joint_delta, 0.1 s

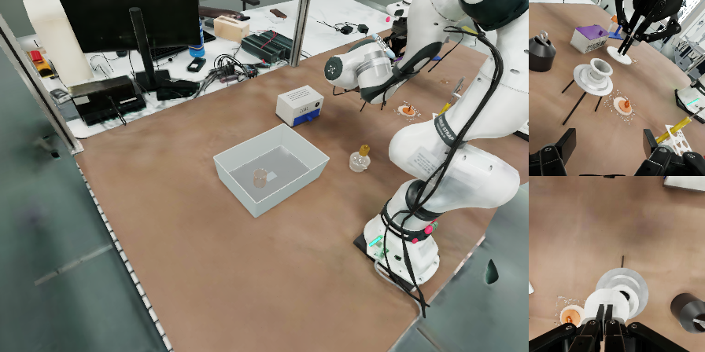R joints 54 29 -11 -87 9 114 -54, 470 -24 241, -4 6 -100, 99 11 -3, 4. L joints -76 9 50 -140 -98 121 104, 418 140 208, 0 -89 -45, -81 -27 52, 78. Camera -57 1133 788, 48 -45 -76, -62 -78 7

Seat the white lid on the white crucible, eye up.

R509524490517470505512496 L500500500500500500501500
